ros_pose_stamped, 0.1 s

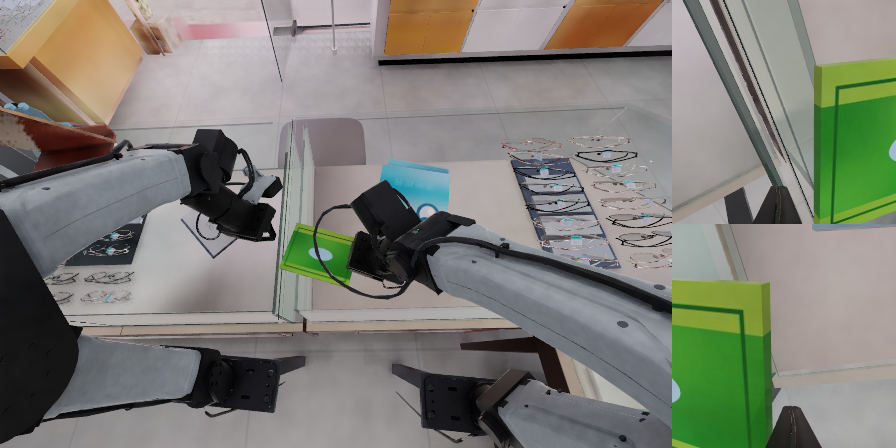R 225 -16 22, 16 31 -94, -17 -93 -34, 0. L 270 177 36, 2 -34 -94, -24 -91 33, 0. Camera 67 3 541, 42 7 -90, 8 -100 -4
right_pose: {position: {x: 0.2253, y: -0.0164, z: 0.0221}, orientation: {x: -0.979, y: 0.100, z: -0.063, w: 0.166}}
right_gripper: {position: 0.0000}
left_pose: {position: {x: 0.2699, y: 0.1774, z: 0.0359}, orientation: {x: 0.978, y: -0.116, z: 0.031, w: 0.172}}
left_gripper: {position: 0.0000}

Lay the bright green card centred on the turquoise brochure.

right_pose: {position: {x: 0.2205, y: -0.0188, z: 0.0043}, orientation: {x: -0.981, y: 0.101, z: -0.047, w: 0.156}}
left_pose: {position: {x: 0.2655, y: 0.1760, z: 0.0224}, orientation: {x: 0.978, y: -0.113, z: 0.014, w: 0.174}}
